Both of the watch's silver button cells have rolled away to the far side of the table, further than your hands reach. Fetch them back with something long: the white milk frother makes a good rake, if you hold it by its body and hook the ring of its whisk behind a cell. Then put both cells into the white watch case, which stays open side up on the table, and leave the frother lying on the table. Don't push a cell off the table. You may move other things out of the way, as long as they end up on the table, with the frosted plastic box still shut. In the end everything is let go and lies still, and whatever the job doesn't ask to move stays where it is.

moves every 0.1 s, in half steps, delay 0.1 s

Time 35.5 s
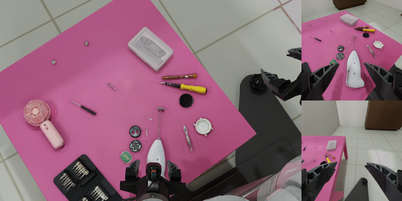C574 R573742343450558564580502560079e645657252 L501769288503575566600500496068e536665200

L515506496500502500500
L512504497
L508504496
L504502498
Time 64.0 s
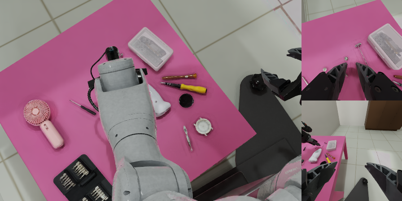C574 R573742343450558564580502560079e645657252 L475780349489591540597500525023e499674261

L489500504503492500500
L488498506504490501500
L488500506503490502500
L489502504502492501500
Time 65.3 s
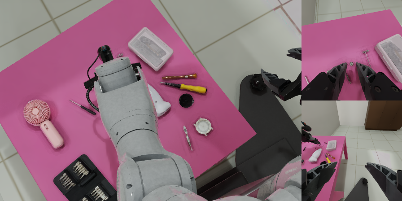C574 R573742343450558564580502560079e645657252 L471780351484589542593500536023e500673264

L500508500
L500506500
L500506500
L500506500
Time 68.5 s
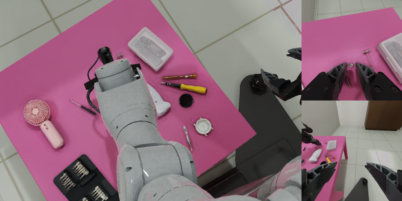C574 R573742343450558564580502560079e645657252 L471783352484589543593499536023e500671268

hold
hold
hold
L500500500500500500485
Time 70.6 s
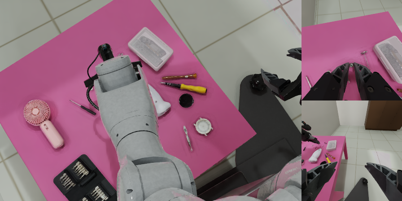C574 R573742343450558564580502560079e645657252 L472777351485589542594500535010e501675259

L563482460500510500500
L567482461500512500500
L565480464503512500500
L541490476500508500500
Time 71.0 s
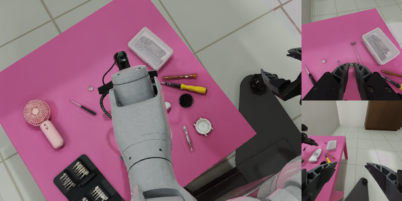C574 R573742343450558564580502560079e645657252 L485774343488589544596499528010e504678247

L542494474500510500500
L552490472502512501500
L567494458500514500500
L545496474500508500500
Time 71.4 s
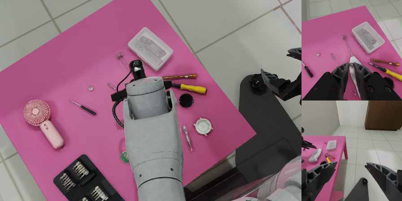C574 R573742343450558564580502560079e645657252 L494772337491589545598499521010e507679238

L542498474500508500500
L554498468500512500500
L570502458498514499500
L545500474500510500500
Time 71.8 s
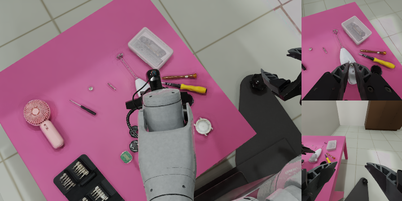C574 R573742343450558564580502560079e645657252 L504772331494589545599499515010e509679231

L545500474500510500500
L553498467499512502500
L569500459500514500500
L545500474500508500500
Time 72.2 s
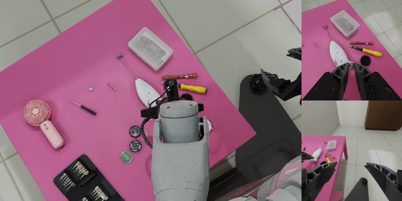C574 R573742343450558564580502560079e645657252 L514772325497589545600500507010e510678225

L545502474500508500500
L556502470500512500500
L566504462501514498500
L542504474500508500500e517496481
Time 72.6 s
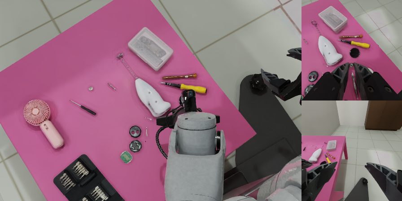C574 R573742343450558564580502560079e645657252 L523773319500589546600500501010e513677221

L533510480e520498487
L532514484501502498500
L529516482
L526514485
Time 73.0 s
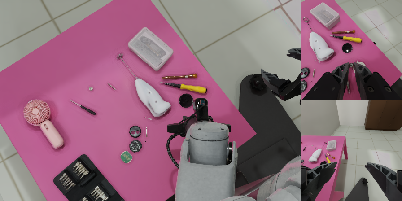C574 R573742343450558564580502560079e645657252 L528775315500589546600500499010e515677219

L523510490500502500500
L519508492
L516508492
L515506494500502500500
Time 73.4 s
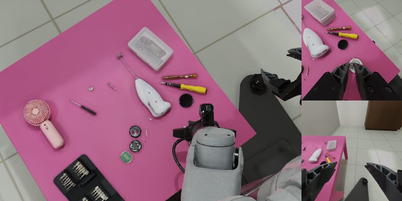C574 R573742343450558564580502560079e645657252 L531777314500589546600501498010e516677218

L514504495
L512504497
L514504495
L511504496
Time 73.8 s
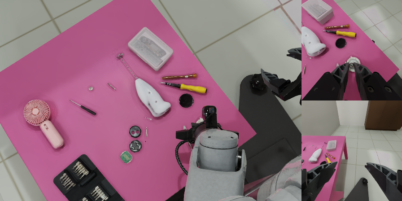C574 R573742343450558564580502560079e645657252 L533778312500589545600501498010e517677218

L508502499
L506500499
L504498501
L504498501
L504500501
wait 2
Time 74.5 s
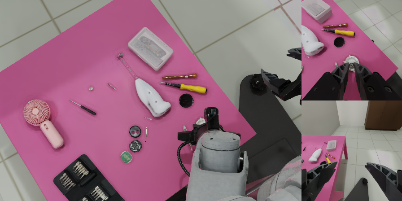C574 R573742343450558564580502560079e645657252 L534778312501589546600501497010e517677218

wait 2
L500508500
L500518497
L498518499
L499514502
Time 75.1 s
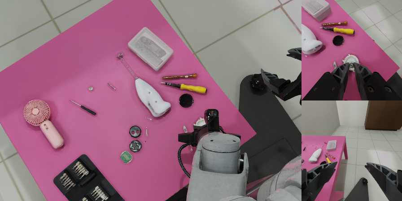C574 R573742343450558564580502560079e645657252 L534781311500589545600501498010e518677219

L499508504
L500506503
L500502503501502498506
L500500503501502498506
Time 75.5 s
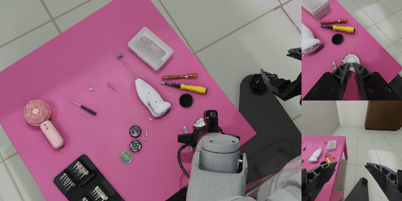C574 R573742343450558564580502560079e645657252 L535782312501589546600500497011e518677220

L498500503500500500505
L496500502
L496500502
hold
L497494500
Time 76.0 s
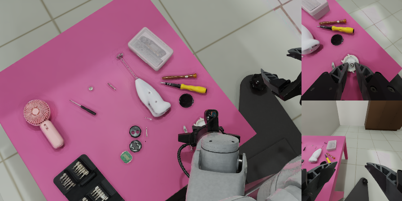C574 R573742343450558564580502560079e645657252 L534782312501589546600500497015e517677220

L498488499
L500478500
L500474497
L498482499
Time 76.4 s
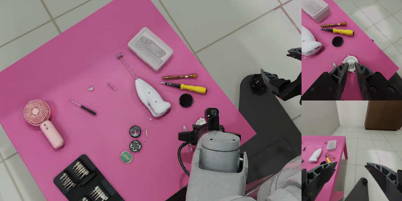C574 R573742343450558564580502560079e645657252 L535778312501589546600500497015e517677219

L498494499
hold
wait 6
L473494509500498500506
L448490518500494500506
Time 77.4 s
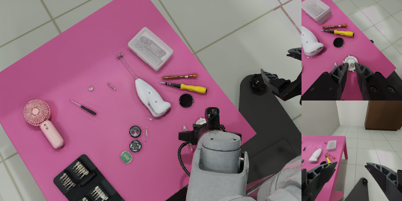C574 R573742343450558564580502560079e645657252 L533778312501589545600500497017e516676218

L430486530500490500500
L430484532500490500500
L431484531502490501500
L431486531502490501500
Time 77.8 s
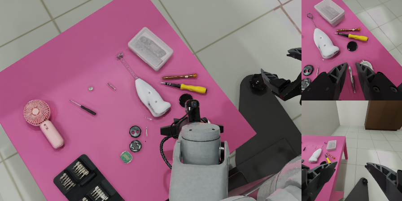C574 R573742343450558564580502560079e645657252 L519775317498589545600500504021e513677220

L430488530500490500500
L430490530500490500500
L428494528500488500500
L428496528500488500500
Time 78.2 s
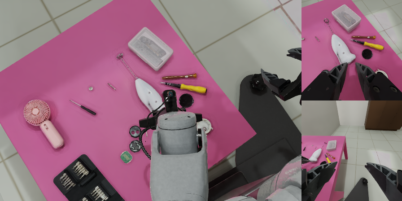C574 R573742343450558564580502560079e645657252 L506773322495590544599500512021e509677223

L428498528500490500500
L429498527500490500500
L428500528499488502500
L431500528500488500500
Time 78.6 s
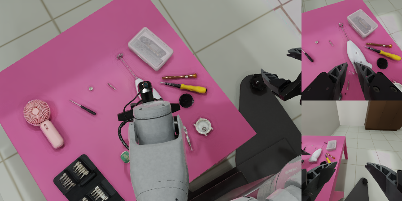C574 R573742343450558564580502560079e645657252 L492773327491590543598500520021e505678229

L433498529500488500500
L430498530502488501500
L431498531502488501500
L433502529500490500500
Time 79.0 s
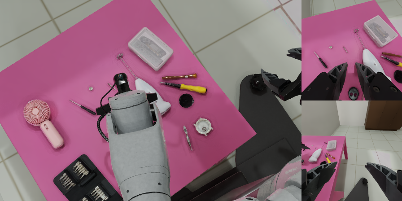C574 R573742343450558564580502560079e645657252 L478773331487590542596501528021e501678236

L434504530501490498500
L437504530501490498500
L460504520500494500500
L472510517
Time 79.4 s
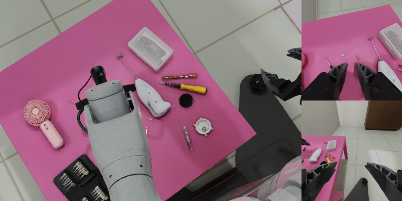C574 R573742343450558564580502560079e645657252 L466774336485590541594501534021e497677244

L478516516
L476516515500498500500
L482512514
L487510510
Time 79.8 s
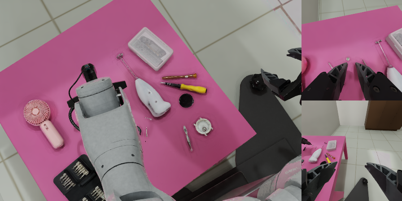C574 R573742343450558564580502560079e645657252 L461778338485590541594500535021e495675249

L488508509
L493508510
L496506509
L497506508
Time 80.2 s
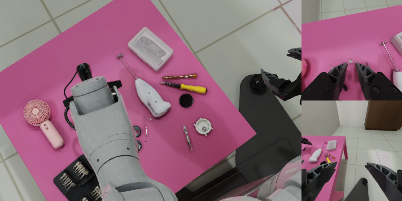C574 R573742343450558564580502560079e645657252 L459779339485590541594500535021e494674252

L497504508
L496504509
L498502509
L502502507
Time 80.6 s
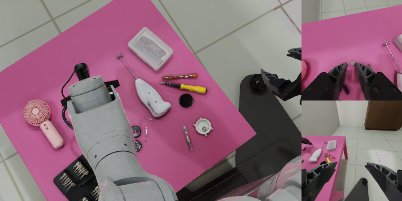C574 R573742343450558564580502560079e645657252 L457780339484590541594500535021e493674254

L504500505
L504500505
L504498505
L504498505
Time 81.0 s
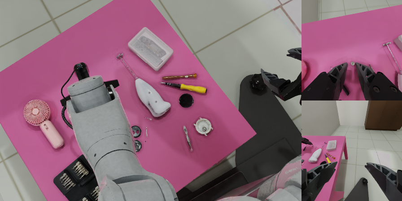C574 R573742343450558564580502560079e645657252 L457780339485590541594500535021e493674255

L505500504
L503500502
hold
hold
hold
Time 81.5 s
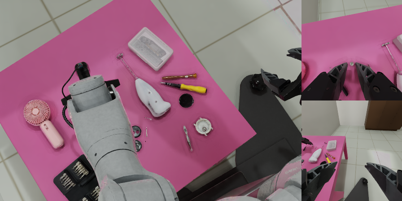C574 R573742343450558564580502560079e645657252 L458780340485590541594500535021e493674255

L500504500
L501508498
L504510498
L504512498
L501512498
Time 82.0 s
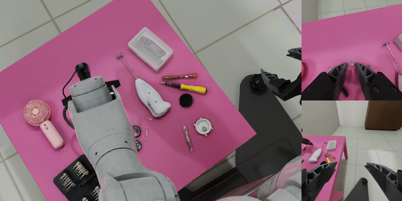C574 R573742343450558564580502560079e645657252 L458782340485590541594500535021e494673256

L500508497
L500504497
hold
hold
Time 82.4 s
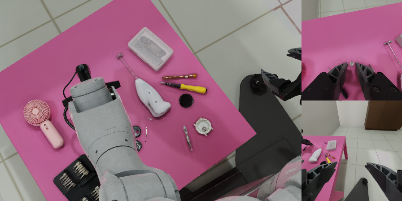C574 R573742343450558564580502560079e645657252 L458783340485590541594500535021e494673257

L502502501
L502502501
L501502498
L500502497
L498504499
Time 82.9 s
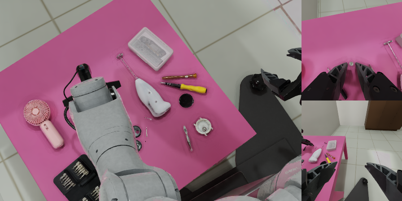C574 R573742343450558564580502560079e645657252 L458783340485590541594500535021e494673258

hold
L500500500
L500500500
hold
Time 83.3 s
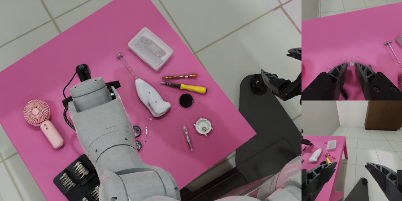C574 R573742343450558564580502560079e645657252 L458783340485590541594500535021e494673258

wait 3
L500500500500500500487
L500500500500500500487
L500500500500500500492
hold
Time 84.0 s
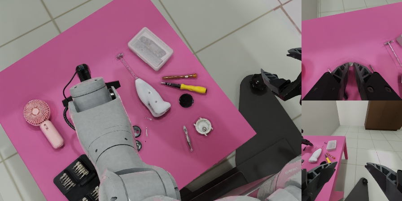C574 R573742343450558564580502560079e645657252 L458783340485590541594500535010e494673258

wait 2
L500496500
L500492500
L500478500
L495466496
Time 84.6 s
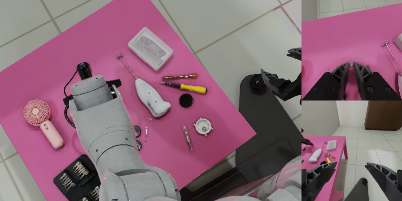C574 R573742343450558564580502560079e645657252 L459782340485590541594500534010e494673257

L496474499
L496490499
L495500496
L495500496
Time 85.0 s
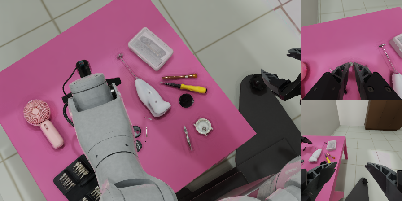C574 R573742343450558564580502560079e645657252 L459778340485590541594500534010e494674253

L494500498
L497500498
hold
hold
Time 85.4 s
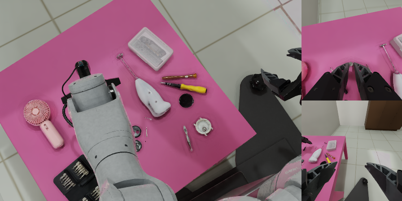C574 R573742343450558564580502560079e645657252 L458778340485590541594500534010e494674252

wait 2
L524494491500504500500
L549488485500508500500
L569486479500510500500
L573484477500510500500
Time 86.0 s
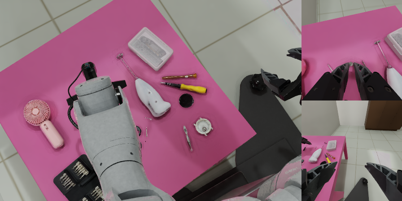C574 R573742343450558564580502560079e645657252 L465776337486590542595500531010e496676246

L570484478501510498500
L570486478501510498500
L571490476500512500500
L573492477500512500500
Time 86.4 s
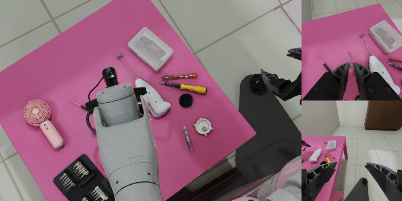C574 R573742343450558564580502560079e645657252 L479773333489590543597500525010e500677237

L573494477500512500500
L575498477500512500500
L574500476500512500500
L574500476500512500500
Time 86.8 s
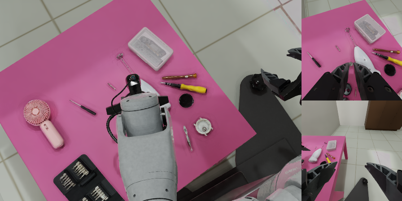C574 R573742343450558564580502560079e645657252 L492772328492590543598500517010e504678230

L577500478500514500500
L576500480498512499500
L576500480500512497500
L577500478501512498500
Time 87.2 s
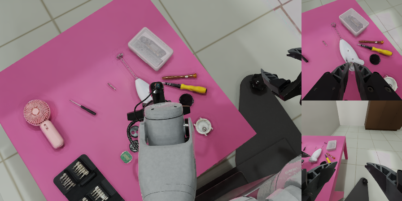C574 R573742343450558564580502560079e645657252 L505772324496590543600500509010e508677225

L575500477500512500500
L577502478500512500500
L577504481501512498500
L572506482501510498500
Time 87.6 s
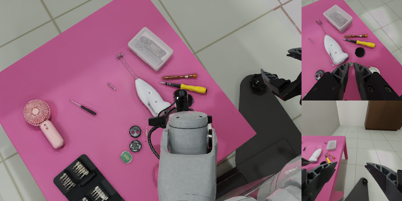C574 R573742343450558564580502560079e645657252 L519773319499590544600501501010e511677221

L547504488501506498500
L537508491
L533512493500504500500
L537516491
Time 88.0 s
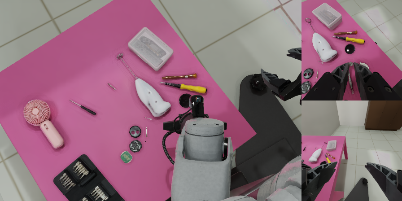C574 R573742343450558564580502560079e645657252 L527774317500590544600500498010e514677220

L529514492
L523510493
L519508495
L517506498
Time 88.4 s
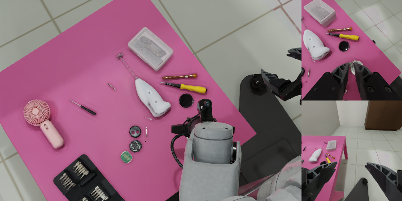C574 R573742343450558564580502560079e645657252 L531777315500590544600501498010e516677220

L517506498
L517506498
L515506496
L514506498500502500500
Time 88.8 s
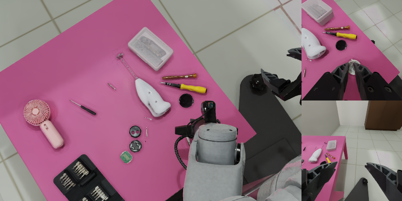C574 R573742343450558564580502560079e645657252 L532778315500590544600501498010e517677220

L511504498
L509500502
L506498502
L506498502
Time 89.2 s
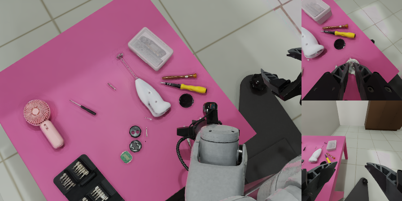C574 R573742343450558564580502560079e645657252 L533778314501590543600501497010e517677221

L506500502
L506500502
L503500502
hold
hold
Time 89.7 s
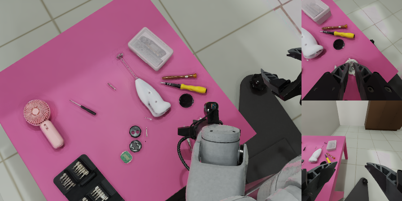C574 R573742343450558564580502560079e645657252 L534778314501590544600501497010e518677221

L502508501
L500516503
L499518502
L499514502
L500510500
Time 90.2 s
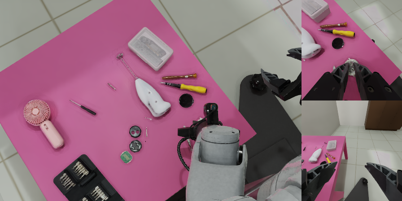C574 R573742343450558564580502560079e645657252 L534781314501590544600501497010e518678222

L500506503
L499502502501502498506
L499500502501502498506
L497500500500500500505
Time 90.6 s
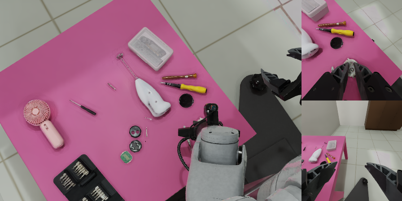C574 R573742343450558564580502560079e645657252 L534782314502590544600500496014e518678223

hold
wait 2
L497494500
L500488500
L500480500
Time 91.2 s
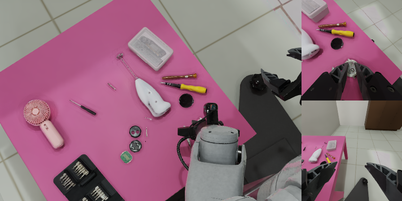C574 R573742343450558564580502560079e645657252 L534781316502590544600500496015e517678222

L498474496
L498456496500500500540
L498440496500500500539
L501434498500500500527
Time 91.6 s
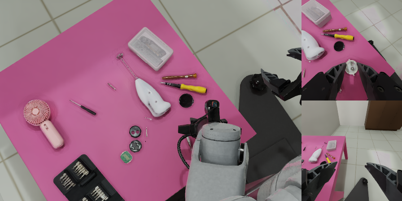C574 R573742343450558564580502560079e645657252 L534772315502590544600500496047e517677219

L500436500500498500508
L500464500
L498488499
L498502496
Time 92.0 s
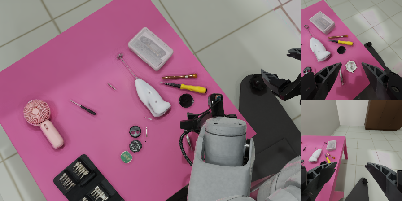C574 R573742343450558564580502560079e645657252 L534764315501590544600500497054e517676215

L498502496
L498502496
L498502496
hold
